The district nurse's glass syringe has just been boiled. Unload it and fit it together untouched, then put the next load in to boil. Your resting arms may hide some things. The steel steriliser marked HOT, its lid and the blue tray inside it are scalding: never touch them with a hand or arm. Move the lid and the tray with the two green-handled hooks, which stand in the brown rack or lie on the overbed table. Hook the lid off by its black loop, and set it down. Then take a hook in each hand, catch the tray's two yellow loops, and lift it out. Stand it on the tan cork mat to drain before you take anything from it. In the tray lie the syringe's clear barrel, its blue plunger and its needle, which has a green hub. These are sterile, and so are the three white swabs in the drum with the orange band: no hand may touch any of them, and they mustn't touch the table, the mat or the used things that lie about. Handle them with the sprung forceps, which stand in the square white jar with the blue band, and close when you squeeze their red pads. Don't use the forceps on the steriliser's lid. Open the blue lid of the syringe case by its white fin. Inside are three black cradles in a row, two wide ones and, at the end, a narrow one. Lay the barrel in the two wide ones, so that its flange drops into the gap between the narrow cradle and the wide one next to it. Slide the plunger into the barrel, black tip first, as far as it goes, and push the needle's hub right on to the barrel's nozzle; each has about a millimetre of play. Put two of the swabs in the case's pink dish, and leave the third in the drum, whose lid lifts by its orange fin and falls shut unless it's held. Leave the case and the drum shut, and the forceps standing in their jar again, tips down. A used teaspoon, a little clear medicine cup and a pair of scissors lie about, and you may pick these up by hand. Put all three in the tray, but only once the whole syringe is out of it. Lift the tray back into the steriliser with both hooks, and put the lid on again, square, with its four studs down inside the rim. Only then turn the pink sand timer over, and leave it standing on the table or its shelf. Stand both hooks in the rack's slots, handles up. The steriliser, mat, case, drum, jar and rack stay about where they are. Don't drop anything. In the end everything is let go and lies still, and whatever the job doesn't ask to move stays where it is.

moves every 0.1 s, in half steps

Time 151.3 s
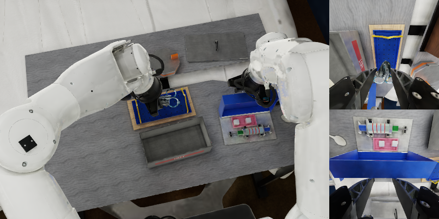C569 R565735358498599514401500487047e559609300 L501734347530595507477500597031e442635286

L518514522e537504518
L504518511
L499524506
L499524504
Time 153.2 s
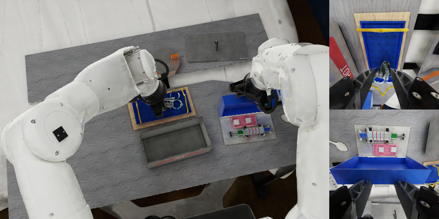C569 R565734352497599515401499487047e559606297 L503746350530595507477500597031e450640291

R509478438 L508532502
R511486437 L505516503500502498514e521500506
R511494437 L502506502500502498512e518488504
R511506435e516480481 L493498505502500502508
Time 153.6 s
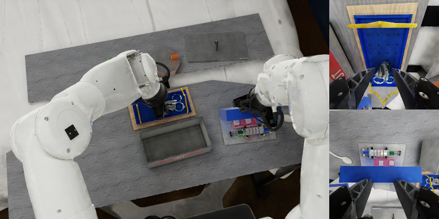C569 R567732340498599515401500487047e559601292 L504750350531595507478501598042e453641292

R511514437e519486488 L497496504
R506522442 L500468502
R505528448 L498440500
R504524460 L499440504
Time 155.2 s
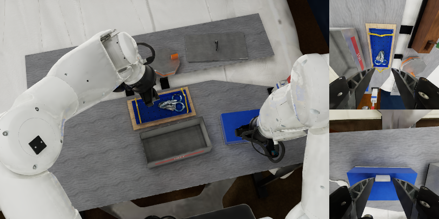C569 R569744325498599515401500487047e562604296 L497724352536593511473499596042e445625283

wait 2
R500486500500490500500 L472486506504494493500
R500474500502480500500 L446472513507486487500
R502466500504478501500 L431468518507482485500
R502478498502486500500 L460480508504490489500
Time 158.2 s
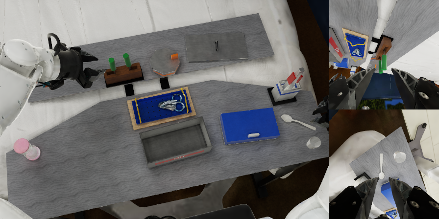C569 R612733334476597509463500407032e587610300 L457713367557570542441500581042e421635269

R503520505
R495520503
R495516503
R497516504
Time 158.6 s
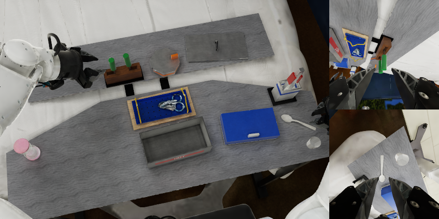C569 R612737334476597509463500407032e588612302 L457713367557570542441500581042e421635269

R497514504
R497514504
R497514505
R497508504
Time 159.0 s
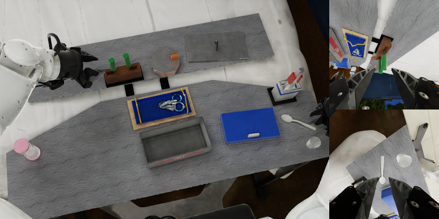C569 R612739335476597509463500407031e589614303 L457713367557570542441500581042e421635269

R498504502
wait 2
R497500504
R497500504
hold
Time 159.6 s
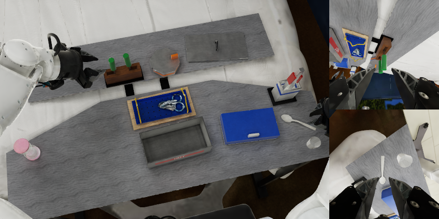C569 R612740335476597509463500407031e589615303 L457713367557570542441500581042e421635269

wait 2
R493522503
R486544507
R485550503
R489546502
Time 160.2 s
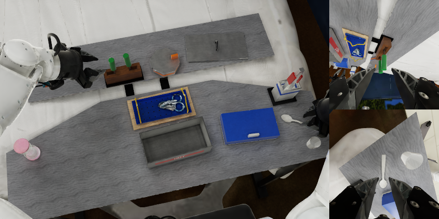C569 R610747336476597510463500407031e589619306 L457713367557570542441500581042e421635269

R491540502
R492534500
R496520499500502500469
R498508498500502500469
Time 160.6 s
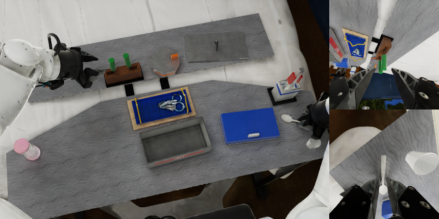C569 R608752337476597510463500407011e590623308 L457713367557570542441500581042e421635269

R500500500500500500483
R498500498
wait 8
R500464500
R500430500
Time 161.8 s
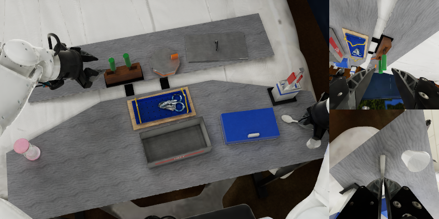C569 R608749335476597509463499407005e589620307 L457713367557570542441500581042e421635269

R502410509
R502408509
R494418509e489440455
R483428511e486448458
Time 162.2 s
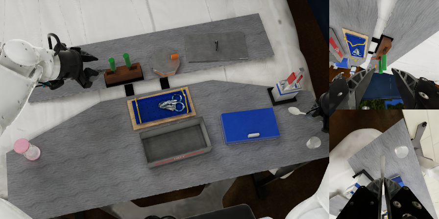C569 R607732336476597509463499407005e586609299 L457713367557570542441500581042e421635269

R459448510502496500496
R443460511502492498496
R451476508502494500496
R449490508502494500496
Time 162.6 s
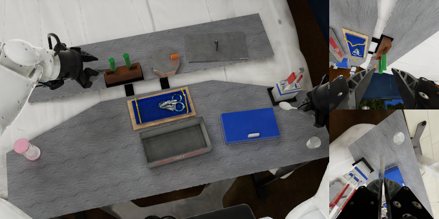C569 R597726337476597509467500406005e580603295 L457713367557570542441500581042e421635269

R440500506500494500496
R425502509500490500496
R453500509502494498496
R454500507502494498496
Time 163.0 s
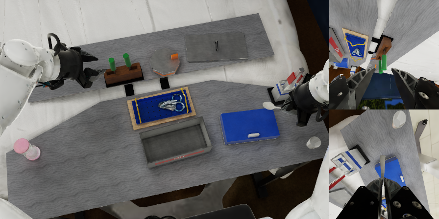C569 R586727338475597507471500404005e574602295 L457713367557570542441500581042e421635269

R439502508500494500496
R425502509500492500496e479494494
R452502506e489496496
R450500506502494500496
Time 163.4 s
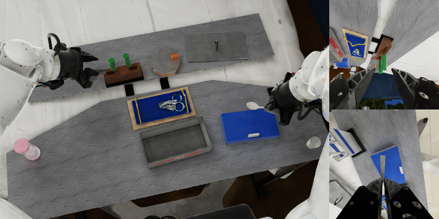C569 R574727338475597506475500403005e570601294 L457713367557570542441500581042e421635269

R437502507502494500496
R425504509502490500496
R452502506500494500496
R452502506500494500496
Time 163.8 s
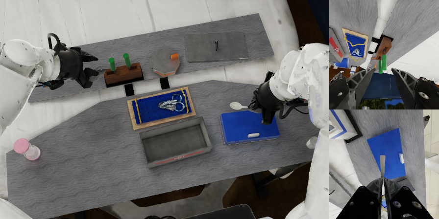C569 R562728339475597505480500402005e565601294 L457713367557570542441500581042e421635269

R439502510500494500496
R424504511502492500496
R451502508502494498496
R452502506502494498496e494502501
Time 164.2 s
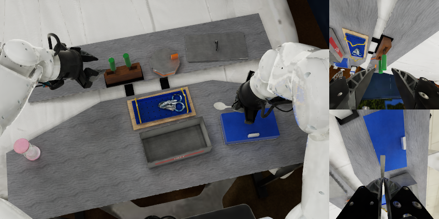C569 R551729339475597504484500401005e560602293 L457713367557570542441500581042e421635269

R437502509502494500496e491504502
R420502510502490502496
R451502510500494500496
R449502508500494500496
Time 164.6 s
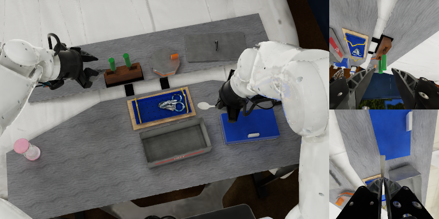C569 R539730341475597503489500401005e557603294 L457713367557570542441500581042e421635269

R437502509500494500496
R423504508500492500496
R450502506502494500496
R450502506502494500496e493508507
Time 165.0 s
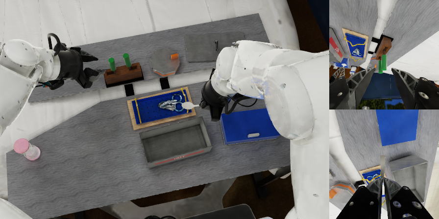C569 R528730341474597502493500400005e553604294 L457713367557570542441500581042e421635269

R437502509500494500496e490512508
R420502510502492502496
R448502506502494500496
R448504506500494500496
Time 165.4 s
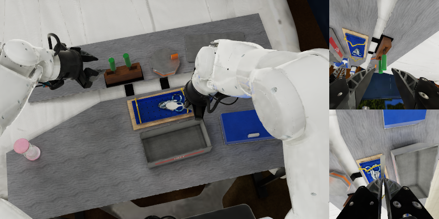C569 R516731342475597501498500400005e549607296 L457713367557570542441500581042e421635269

R435502509500494500496
R421504506500492502496e489524516
R448502504500494500496e503516515
R454510507502496502496
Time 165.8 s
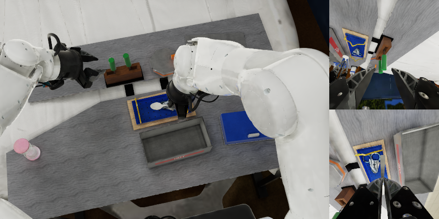C569 R504732343475597499503500400005e547611298 L457713367557570542441500581042e421635269

R453516511502496502496
R452518504500494502496
R467512503
R483516503e510518519
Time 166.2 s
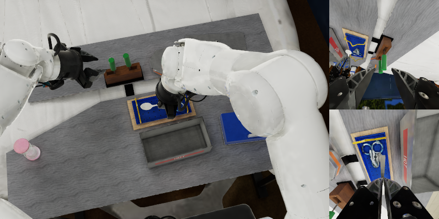C569 R497736343475597499506500400005e544615300 L457713367557570542441500581042e421635269

R491520502e516518522
R493520503
R495516505
R497512505
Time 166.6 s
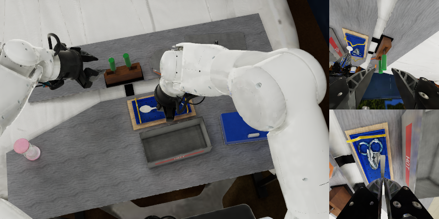C569 R496740343474597498506500400005e546618303 L457713367557570542441500581042e421635269

R497510505
R497512505e512512513
R497512505e512514513
R495508505
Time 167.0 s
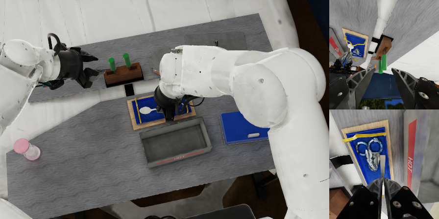C569 R496742343475597498506500400005e547620304 L457713367557570542441500581042e421635269

R496502507
R499498506
R499498506
R499498506
R499498506
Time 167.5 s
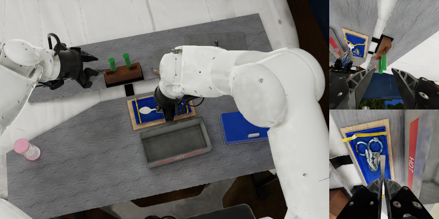C569 R496743343474597498506500400005e547621305 L457713367557570542441500581042e421635269

R499498504
hold
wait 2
R500516500
R500536500
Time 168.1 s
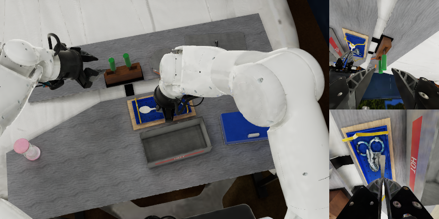C569 R496744344474597499505501400005e547622305 L457713367557570542441500581042e421635269

R500540498
R502536498
R500518500500500500514
R502508498500500500511e507506506
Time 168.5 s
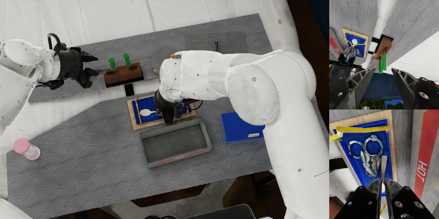C569 R496749344474596499505500400011e546626307 L457713367557570542441500581042e421635269

R502502500500500500508e507502504
hold
hold
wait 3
R500466498
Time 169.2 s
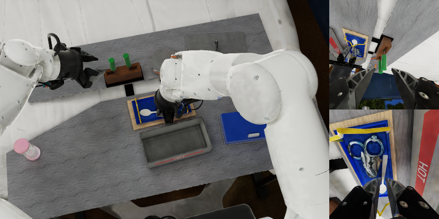C569 R496749343474597498505500400015e547625307 L457713367557570542441500581042e421635269

R500430498
R499408504
R501408504
R523424499502504500500e542446476
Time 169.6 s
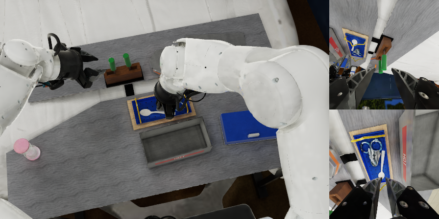C569 R497733343474597498505500400015e551615302 L457713367557570542441500581042e421635269

R544440495502510498500e553450478
R562468488500514500506
R566486487502512500506
R575498485500514498500
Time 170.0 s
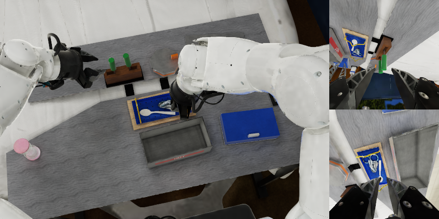C569 R507728341475597501498500400020e559608299 L457713367557570542441500581042e421635269

R551498492500510500500
R551498492500510500500
R564498489500512498500
R574498487500514498500
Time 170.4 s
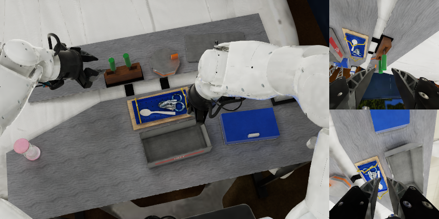C569 R521728338476597502489500401020e567604297 L457713367557570542441500581042e421635269

R551498492500510500500e544490493
R551498490500510500508e548492494
R560498486500512500508
R575500485500514500500
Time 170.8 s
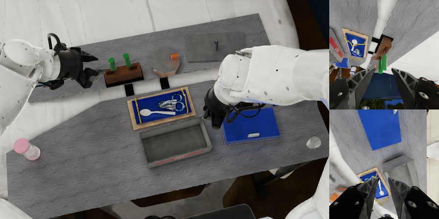C569 R532728335477597504481499402028e575602295 L457713367557570542441500581042e421635269

R551498492500510500500
R551498492500510498500
R562500488500512498500
R573500484500514500500e553492478
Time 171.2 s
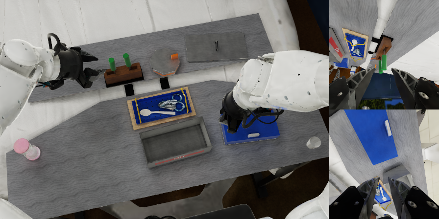C569 R544728332478597505474499403028e581600291 L457713367557570542441500581042e421635269

R549498490502510500500e542496484
R549498490500510500508
R562500486500512498508
R573500482500514500500
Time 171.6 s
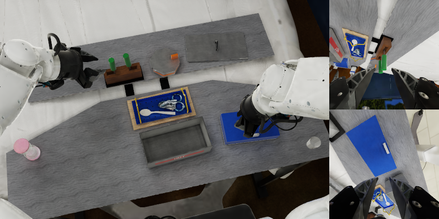C569 R556728330479598507467500406035e589599287 L457713367557570542441500581042e421635269

R549500490500508500500
R549500490500510500500
R560500486500512500500
R573500482500514500500
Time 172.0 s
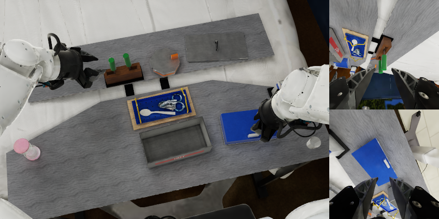C569 R568728327480598508460500409035e594598283 L457713367557570542441500581042e421635269

R549498490500510500500
R548500487500510500508
R561500484500512498508
R573500481498514498500
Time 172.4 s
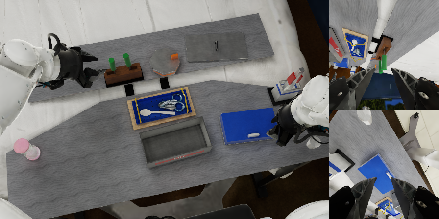C569 R579728324482598509453500412042e598597279 L457713367557570542441500581042e421635269

R547500489500510500500e524502481
R549500492500510500500e526502481
R562500488500512500500
R572500486500514498500
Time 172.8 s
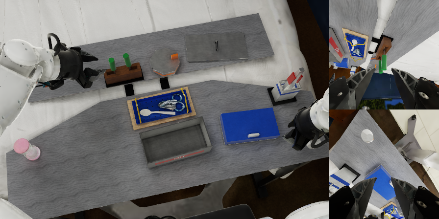C569 R591729321483598510446499416042e602597275 L457713367557570542441500581042e421635269

R549500492500510498500
R551498490500510500508
R564500487500512500508
R577500485500514498505
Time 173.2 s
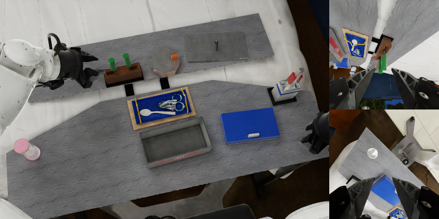C569 R602729319485598511440499420050e604597273 L457713367557570542441500581042e421635269

R549500492500510498500
R549504492500510498500
R553508491502512500500
R553508489500512500500
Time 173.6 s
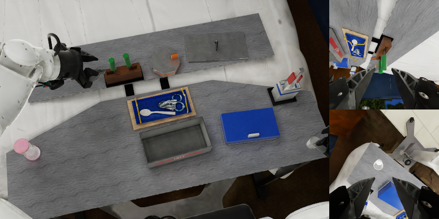C569 R613730316486598512434500425050e607598272 L457713367557570542441500581042e421635269

R543508490500510500500
R523504497
R510512500
R505520503
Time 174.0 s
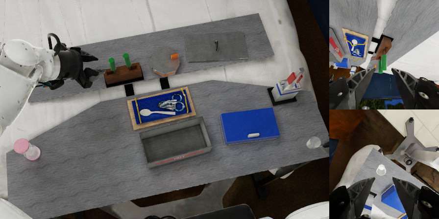C569 R617732316487598512431500427050e609599272 L457713367557570542441500581042e421635269

R504522503
R502518502
R501516504
R502514502
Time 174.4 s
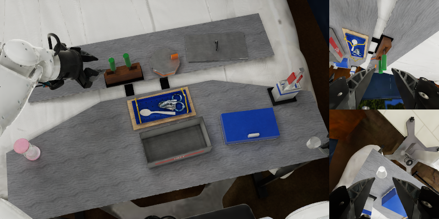C569 R617735316487598512431500427050e611602274 L457713367557570542441500581042e421635269

R502514502e501508515
R502512502e499508514
R504510503
R501504504
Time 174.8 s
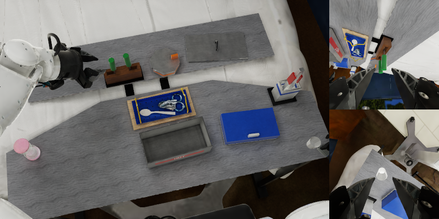C569 R618737316487598512431500427050e611603276 L457713367557570542441500581042e421635269

R499502504
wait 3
R499522506
R496544509
R495552505
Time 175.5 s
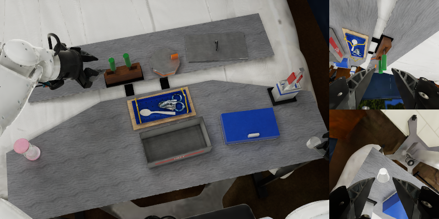C569 R617743318487598513431501427050e614607279 L457713367557570542441500581042e421635269

R495548503498500500500
R496542501
R496536501
R498522500498500500474
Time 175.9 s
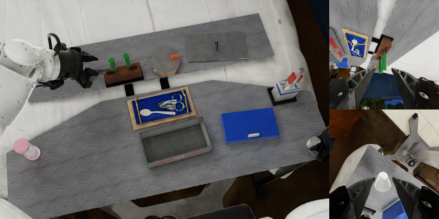C569 R616750318487598512431500427045e617613282 L457713367557570542441500581042e421635269

R500508500500500500474
R502500500500500498485
R502500500500500498492
R502500500500500500492
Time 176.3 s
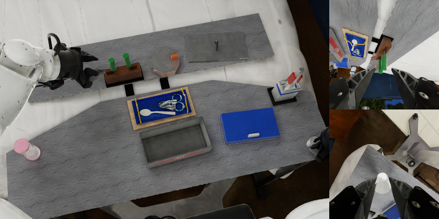C569 R616751318488598512431500427033e617612282 L457713367557570542441500581042e421635269

R502500500500500500492
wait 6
R500464500
R500428500
R497410505
R497410505e443436468
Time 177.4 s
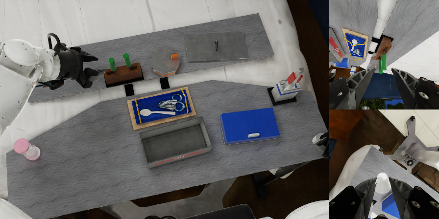C569 R616738318487598512431499428033e611604278 L457713367557570542441500581042e421635269

R484424509e446446473
R473434511
R448458514500494498490
R434474521502490498490
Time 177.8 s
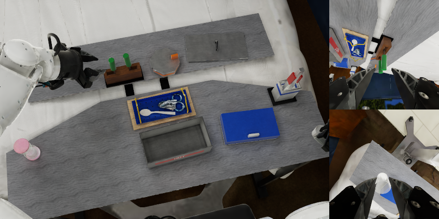C569 R609727320488599512432501426033e603597274 L457713367557570542441500581042e421635269

R438484516500492500490
R438492516500494500490
R431500518500494500490
R425504517500492502490
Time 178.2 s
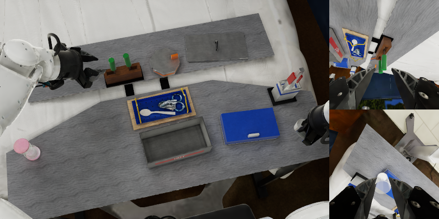C569 R596726324487598512435501424033e599595275 L457713367557570542441500581042e421635269

R449502510
R449502510500494500490
R438504514
R425504515498492500490
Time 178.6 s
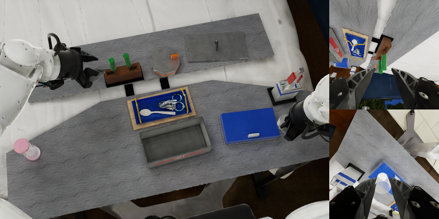C569 R585727327486598512438501422033e596596278 L457713367557570542441500581042e421635269

R449504508498494500490
R450502512500494500490
R439502516
R427502519500492498490
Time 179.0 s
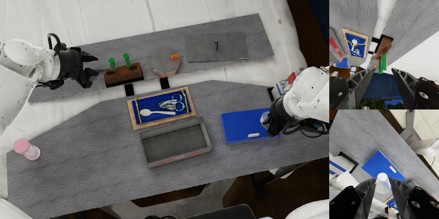C569 R573727330486598511440500420033e593596282 L457713367557570542441500581042e421635269

R450502512500494498490
R450504512500494500490
R439504516498494500490
R427504518500492500490
